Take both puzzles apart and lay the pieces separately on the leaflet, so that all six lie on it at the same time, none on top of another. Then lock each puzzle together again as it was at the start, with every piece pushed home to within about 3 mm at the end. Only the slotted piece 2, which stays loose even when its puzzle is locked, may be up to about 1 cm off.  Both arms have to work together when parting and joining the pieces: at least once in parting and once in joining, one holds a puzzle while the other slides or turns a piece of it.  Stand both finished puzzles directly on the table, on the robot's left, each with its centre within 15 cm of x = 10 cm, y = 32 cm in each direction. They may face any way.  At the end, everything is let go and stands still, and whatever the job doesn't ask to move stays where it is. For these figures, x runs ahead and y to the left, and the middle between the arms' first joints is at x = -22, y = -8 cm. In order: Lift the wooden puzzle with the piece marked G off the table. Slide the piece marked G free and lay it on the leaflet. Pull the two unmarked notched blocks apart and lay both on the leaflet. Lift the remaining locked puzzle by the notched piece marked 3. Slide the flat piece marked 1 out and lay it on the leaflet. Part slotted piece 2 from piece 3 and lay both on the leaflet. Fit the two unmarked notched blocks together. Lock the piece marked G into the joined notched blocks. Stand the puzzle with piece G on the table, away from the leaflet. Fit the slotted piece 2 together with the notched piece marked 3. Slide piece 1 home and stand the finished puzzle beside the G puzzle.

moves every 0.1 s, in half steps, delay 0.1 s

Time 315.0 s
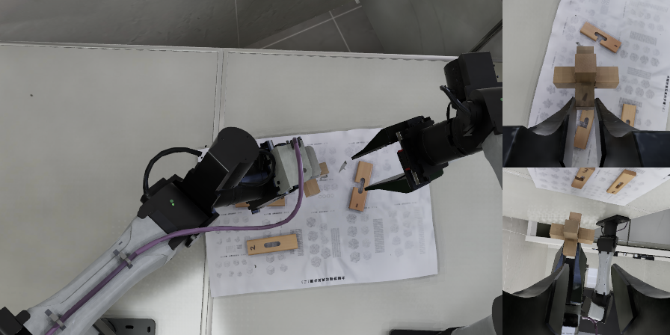C580 R540711286439578487538515409047 L510716286579555528535497406019

R536510520547486485500 L429500516483478496490
R539512522546486483500 L415504517479474496490
R535510522539490486500 L435504511481480496490
R535508524540490483500 L436500507483480496490
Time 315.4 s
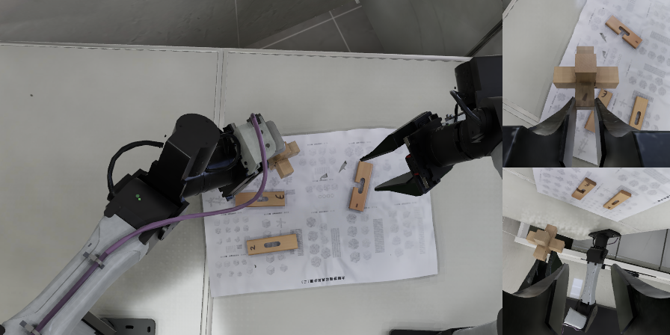C580 R544712286443582494546526415047 L498714292575555537548493413019

R537510526542490483500 L432502506481480494490
R539510526546488481500 L417504509481476494490
R535506526540492483500 L436504505483480494490
R535504528540492483500 L438506501483482492490
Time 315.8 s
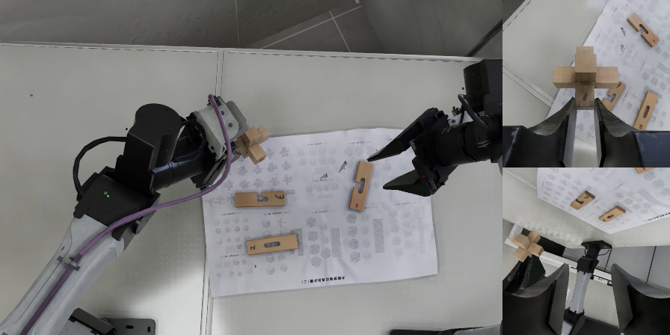C580 R547713287446584501552534422047 L487713296571555544559488420019

R538506530542492481500 L434508499481480492490
R542508530544490481500 L418508505481476490490
R538504530540492481500 L437508499483482492490
R538502532542492481500 L441510494483482490490
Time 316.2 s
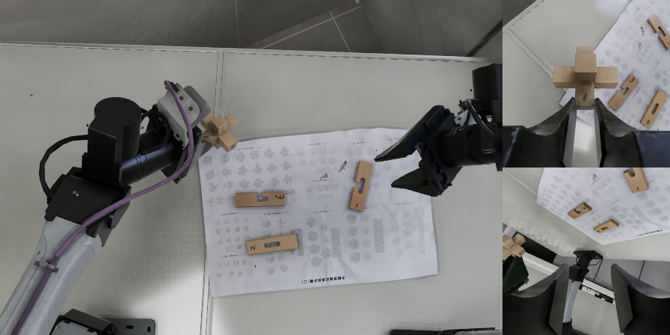C580 R551714288450586508558540429047 L475712300566555551569483429019

R540504534544492479500 L437512493483482488490
R544504533546492477500 L419512497483476488490
R540500534540494479500 L439510495485482490490
R540500538542494479500 L445512492485482488490
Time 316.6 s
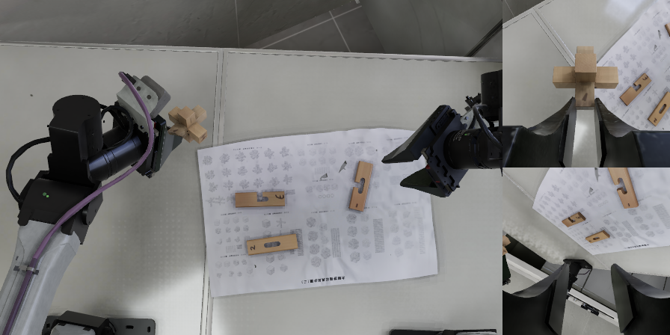C580 R554715289454587515564544437047 L462712302560555558577479440019

R543500540544494477500 L441516490484482486490
R547502539547492475500 L423518492482476484490
R540496538542496477500 L445514490487482487490
R543494542542496477500 L448514488486484485490
